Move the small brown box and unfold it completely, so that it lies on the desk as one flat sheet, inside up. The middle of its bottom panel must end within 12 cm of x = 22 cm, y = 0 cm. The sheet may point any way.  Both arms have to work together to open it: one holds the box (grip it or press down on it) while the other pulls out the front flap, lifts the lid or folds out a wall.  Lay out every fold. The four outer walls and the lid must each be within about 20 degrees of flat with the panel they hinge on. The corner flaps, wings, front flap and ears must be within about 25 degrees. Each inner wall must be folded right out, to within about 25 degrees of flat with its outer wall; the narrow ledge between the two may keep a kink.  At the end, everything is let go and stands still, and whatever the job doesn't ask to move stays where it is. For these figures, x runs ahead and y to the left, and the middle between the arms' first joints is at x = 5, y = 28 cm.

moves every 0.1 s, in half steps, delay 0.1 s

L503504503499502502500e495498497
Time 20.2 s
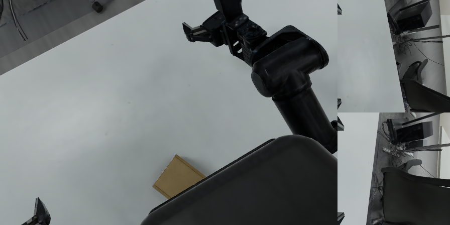C581 R518688351449555567579499561107e589658245 L422661236482559579598501522107e483629130

L509514513498508504500e479492493
L523532526496516505500e458484485
L543550535492524507500e439474480
L569568536492534507500e426466479
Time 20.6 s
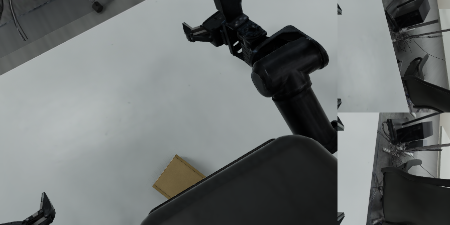C581 R518688351449555567579499561107e589658245 L425666241486560579599507513107e476626128

L597584529491540505500e416458481
L620598512488544503500e407452486
L646602489488548501500e404450493
L664602459488550497500e407448501
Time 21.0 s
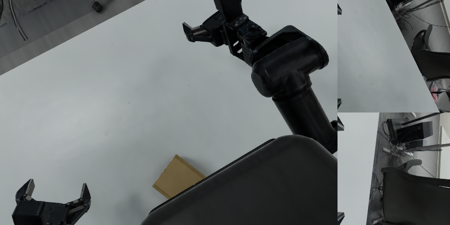C581 R518688351449555567579499561107e589658245 L447682246506563577598513482107e459618126

L673596426486548491500e410448509
L667578401487546490500e415452516
L652560387487542490500e427456519
L626542386488536488500e440466521
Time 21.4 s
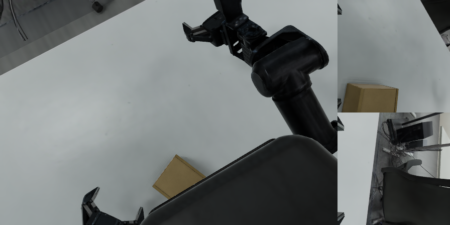C581 R518688351449555567579499561107e589658245 L479698230532567567587507451107e443609128

L593524404492528490500e457474517
L554514437494516495500e474484512
L524506472497506497500e489494506
L507502490
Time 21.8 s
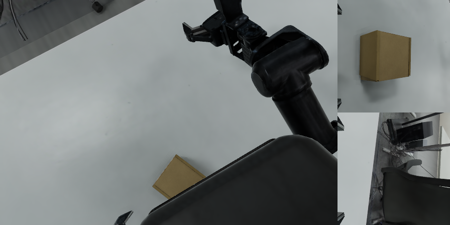C581 R518688351449555567579499561107e589658245 L492701217544568559580500440107e436605130

L500502496
hold
hold
hold
R525514456498498499500 L505522513497500501460
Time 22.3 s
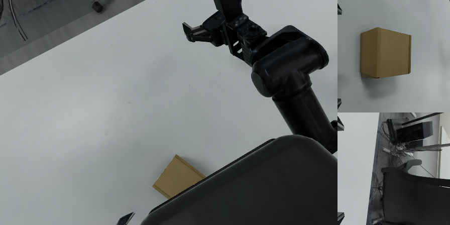C581 R518688351449555567579499561107e591657242 L492701216544568559580500440107e437607130

R549526413495498496500 L511544529497502503460
R566542387492498494500 L513552543497500503462
R566542387492498494500e597452419 L512552545498500504481
R568544386490496493500e602440428 L515544540501500503494
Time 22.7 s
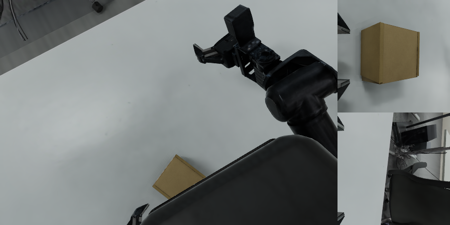C581 R528693333449557565579500562107e601652229 L494711222543571556579500439062e442616131

R569544384493494490500 L515540534
R567542384493496492500 L517526530
R568544382490498493500 L516514527
R567542384490498493500e569412442 L526504534500494500500
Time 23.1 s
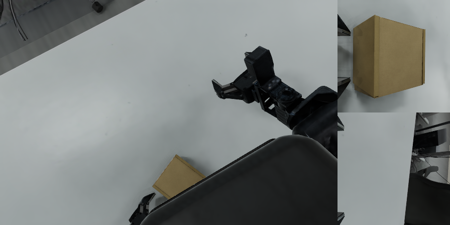C581 R540700312450561561577499564107e616639215 L497717227543571556579500439061e449626134

R568544382490496493500e568408454 L536500541500488500500
R567544379490494493500 L551494557503480497500
R568544377490496493500 L556494566503476499500
R565542378490496493500 L557496568501476498500
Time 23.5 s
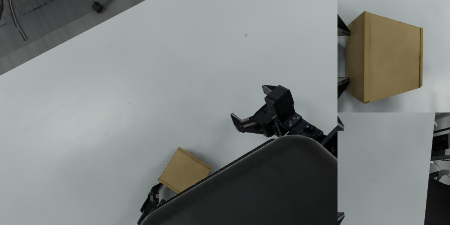C581 R553706290450565558575499566107e626623206 L505718236534572561587501450061e460634136

R566544376488496492500e530424479 L555494572502476496500
R541528422492498494500e524454496 L542496575501490498500
R515514467495498497500 L536496579501504498500
L526494587503516499500
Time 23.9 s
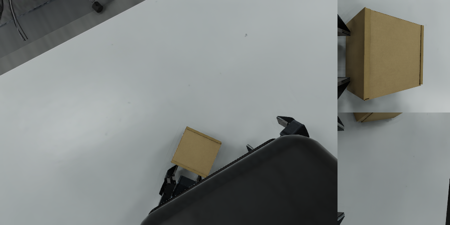C581 R561712275452569554574499567107e630612202 L514718250530572563590500457061e471643143

Re505500504 L516494556503514499500e484536552
Re505500504 L498494528504504502500e475516526
Re503500503 Le473504512
L511500534502512501500
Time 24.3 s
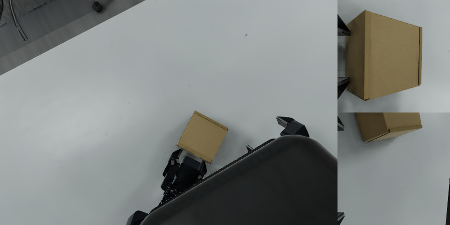C581 R561712275451569553574500567107e631612202 L516718257534571561588499452061e469649152

Re501500503 L511498534502512501500e480522544
L516494556504516502500
L530498564500526500500
L533492586503526499500
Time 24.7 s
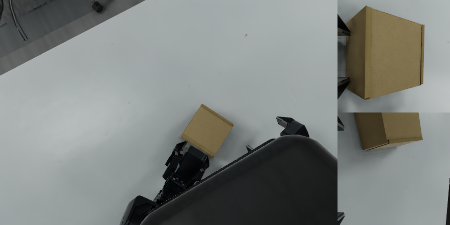C581 R561712275451569553574500567107e631612203 L521718265543571555580499440061e466653163

L536494585504526502500
L536496574504526502500
L536494565504524502500
L535496554502512501500
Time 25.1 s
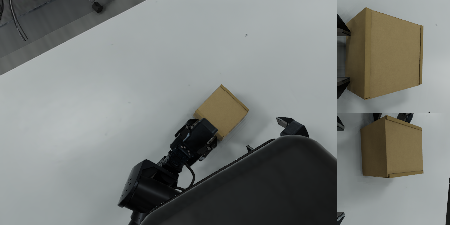C581 R561712275451569553574500567107e631612203 L528718279552571547568499427061e465658180

L536496545
L522496524
L507496510e493500515
Le490500508
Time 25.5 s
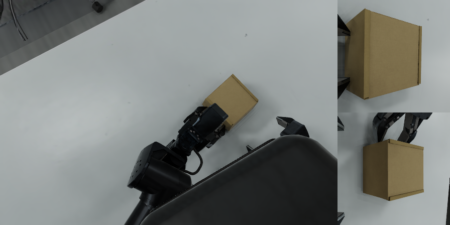C581 R561712275451569553574500567107e631612203 L533718284553571547567499426061e467660187

hold
hold
hold
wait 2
R496506505 L484492486500502500489
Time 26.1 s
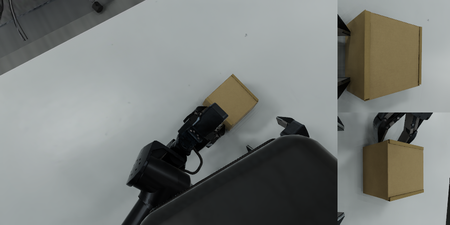C581 R561712275451569553574500567107e631613203 L533718285553571547567500426061e465659187

R490514511502500501500 L468484470500502500489
R487518514 L478470481512500488493
R486518516504500502500 L501458498523500475500
R486518516 L503460503523498473500
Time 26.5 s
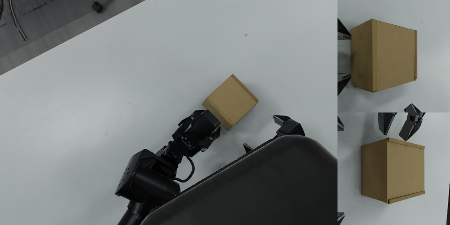C581 R559715277451568554574500568107e629617204 L530711282559561552566501425051e461658181

R487518514 L500464504523498473500
R487518514502500501500 L501464503523498473500
R487518514e498524519 L500464504523498473500
R488514512e501520518 L505472504520498476500
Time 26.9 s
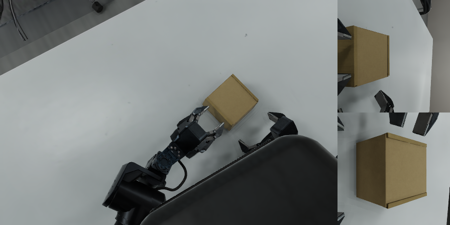C581 R557719280451568555574499567107e628621206 L532701284569536562566501425051e459657175

R489510510 L505482504516498481500
R491510509 L508484506515500483500
R492510507 L509480509516500481500
R492510507 L515494516510500489500
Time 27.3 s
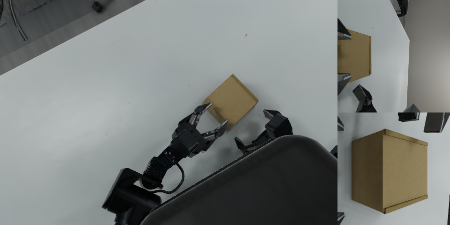C581 R555721282450567555574499568107e627624208 L533696285573518566567501425051e461657175

R492510507 L520510523
R495506506 L517512517
L507514508
L501510503
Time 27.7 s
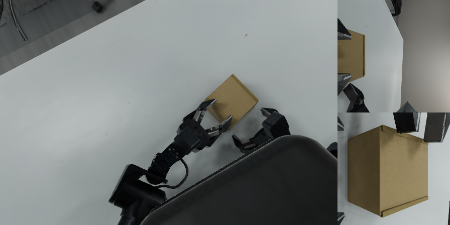C581 R554722283450567555574499567107e627626209 L536698288573517566567501425051e464658178

hold
hold
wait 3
L500504500
L500504500
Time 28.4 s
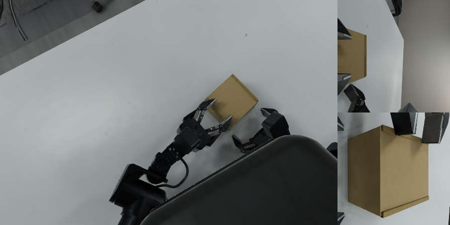C581 R554722283450567555574499567107e626626209 L536698288573516566567501425051e464658179

L500504500
L498504499
hold
L498504499
L498504499
L500506500
L500506500
L498506499
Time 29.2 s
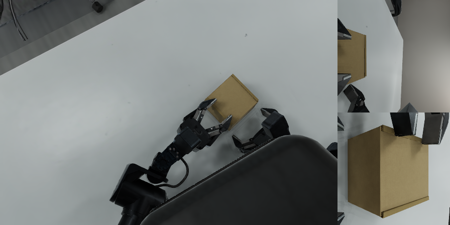C581 R554722283450567555574499567107e626626209 L536699289573516566567501425051e464658179

L498506499
L498506499
L499506497
L499506497
L498506499
L498506499
R493502506501500503500 L499506497
R487502514 L499506497
R482502520 L498506499
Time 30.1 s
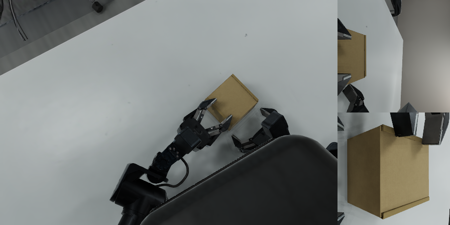C581 R553722284450567555574500568107e626627209 L536699289573516566567501425051e464658179

R480502519501498503500 L499506497
R488500512 L499506497
R496500505 L498506499
R499500502500500500495 L499506497
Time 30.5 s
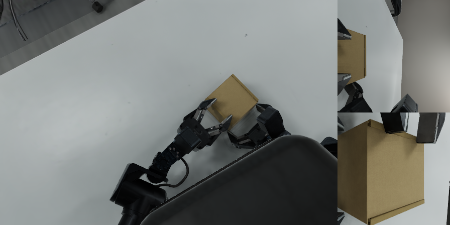C581 R550723286449566555573500568107e625629211 L536699289573516566567501425051e464658179

R500500500500500500495 L499506497
R500500500500500500492 L499506497
R500500500500500500492 L499506497
R500500500500500500492 L499506497
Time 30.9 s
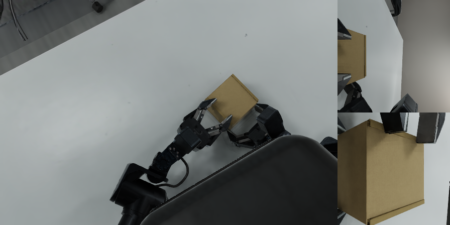C581 R550723286449566555573500568100e625629211 L536699289573516566567502425051e464658179

R500500500500500500492 L499506497
R500500500500500500495 L499508497
R500500500500500500495 L499508497
R500500500500500500506 L499508497
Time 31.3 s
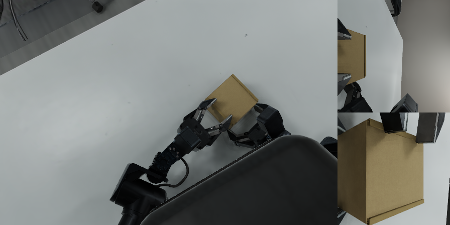C581 R550723286449566555573500568099e625629211 L536699289573516566567502425051e464658179

L499508497
L499506497
L499506497
L499506497
L499506497
L499506497
L499506497
R504500495497500497500 L499506497
R510500489493502492500 L499506497
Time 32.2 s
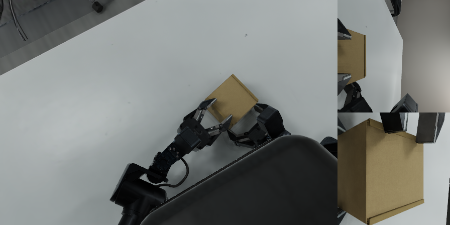C581 R551723286449567555573500568099e625629211 L536699289573516566567502425051e464658179

R515498483489500490500 L499506497
R518496480489500490500 L499506497
R521492479488500488500 L499506497
R521490479488500488500 L499506497
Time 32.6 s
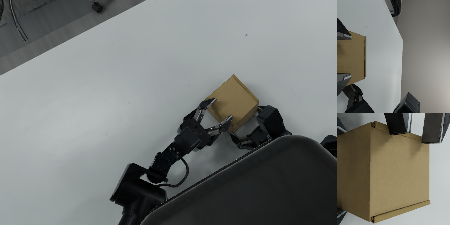C581 R554722282455575549574500568099e627627210 L536699289573516566567502425051e464658179

R520486481488500488500 L499506497
R520486481488500488500 L496506498
R518484484487500490500 L496506498
R516482485489500490500 L499506497
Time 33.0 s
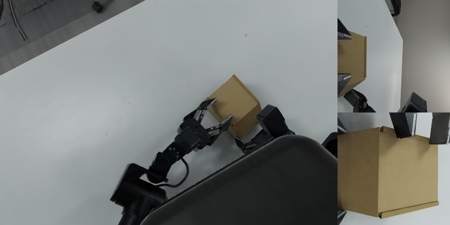C581 R557720278462583541574500568099e629624210 L536699289573516566567502425051e464658179

R514480489492500490500 L498506499
R513480491490500489500 L496506498
R508488497494500493514 L497506497
R504494506501500498508 L499506497
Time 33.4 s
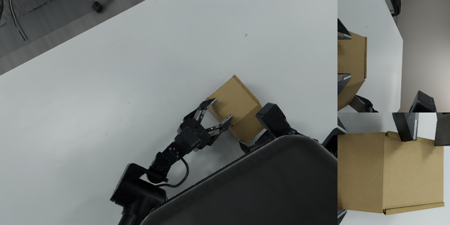C581 R559717276467588535573500568100e629623210 L536699289574516566567502425051e464658179

R502498505502500501506 L498506499
R502498505 L496506498
R505500504 L497508497
R505498504 L499508497
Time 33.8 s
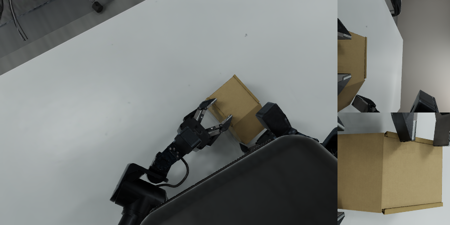C581 R559717276467587536573500568106e629623210 L536699289574516566567502425051e464658179

L498508499
L496508498
L497508497
L497508497
L497508497
L497508497
L497508497
L497508497
L497508497
R510498489506500505500 L497508497
R520498476513500510500 L497508497
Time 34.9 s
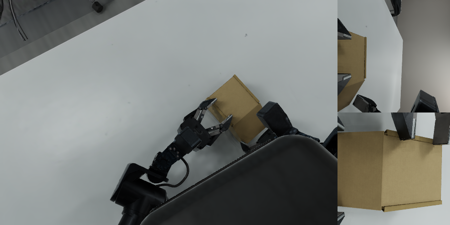C581 R559715277464585539573500568106e630620209 L536699289574516566567501425051e464658179

R535506459510500511500 L497508497
R536506455510500511500 L497508497
R530510468515500511460 L497510497
R521516474516502514460 L497510497
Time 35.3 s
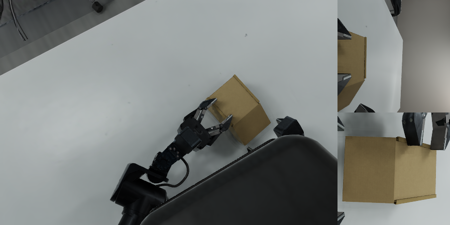C581 R564715272456575549573499568099e632613205 L536699289574515566567502425051e464658179

R515518478515502516460 L497510497
R513518477515500516460 L497510497
R513516482517500517460 L496508498
R510516483518500517460 L496508498
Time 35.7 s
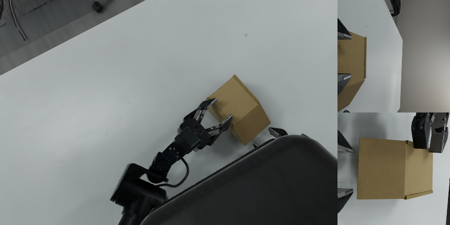C581 R566716269447562558573499568039e630613203 L536699289574515566567502425051e464658179

R498516499514500513462 L497510497
R485516513509502509475 L497510497
R470500530509502509492 L497508497
R469498530506500507500e501524522 L496508498
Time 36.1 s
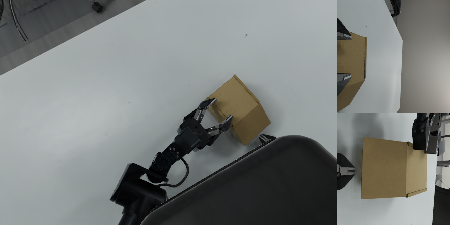C581 R565718271443552563574499568000e628618203 L536699289574515566567502425051e464658179

R475496521505500504500e507516523 L496508498
R486484511 L497508497
R491474505 L497508497
R494468504 L497508497
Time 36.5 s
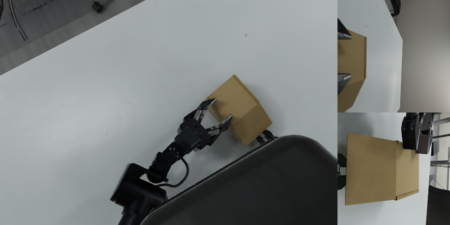C581 R561715274441550564573499568000e629619205 L536699289574515566567502425051e464658179

R498468504 L497508497
R500480500 L497508497
R503496499 L497508497
L497508497
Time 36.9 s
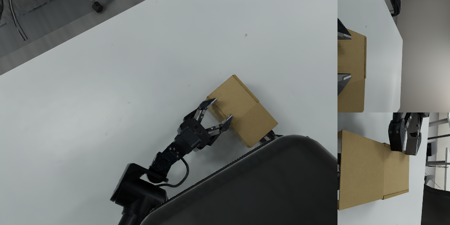C581 R560710275441550564573499568000e630616205 L536699289574515566567502425051e464658179

L497508497
L497508497
L497508497
L497508497
L497508497
L497508497
L491488491495498502500
L483466483493496501500
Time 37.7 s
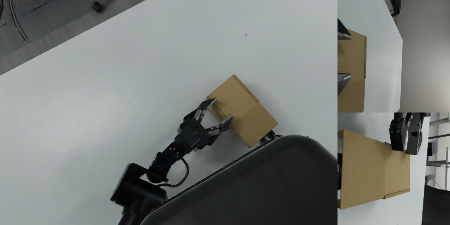C581 R561711275442550564574499568000e630616205 L536699288573518566567501426051e463658177

L463474465490498508500
L450492450486500516500
L468532470483500518540
L497560492483500517540
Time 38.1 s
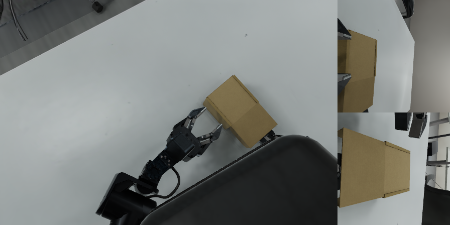C581 R561711275442550564574499568000e630616205 L527700281569533564568500427062e458655172

L513570506485500517540
L512574508485500517526
L519570516480502519514
L525570523476502524505
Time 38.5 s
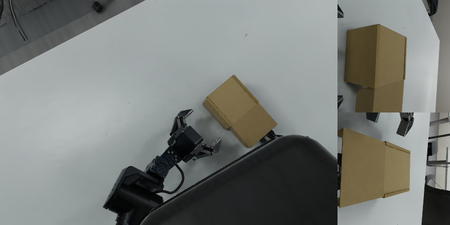C581 R561711275442550564574499568000e630616205 L529718281563552558568499427106e461657177

L523528522490502513500
L513498510
L501496503
L501496503
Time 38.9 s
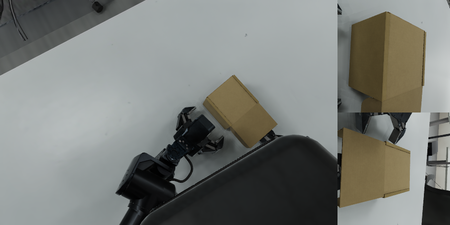C581 R561711275442550564574499568000e630616205 L532721284560558555567500426106e464659182

L501496503
L501494503
L502496501
L502496501
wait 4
L506500505
L512500512501502498500
L516500518503504499500
L514502517502506501500
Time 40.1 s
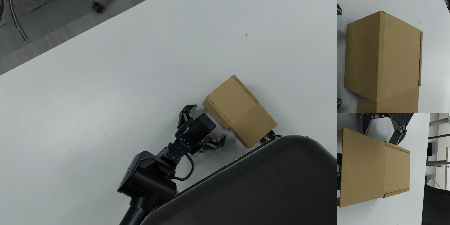C581 R561711275442550564574499568000e630616205 L533721286562557554566500425106e465659184

L517500517
L517500517
L519500516e499500526
L517502515e495500529
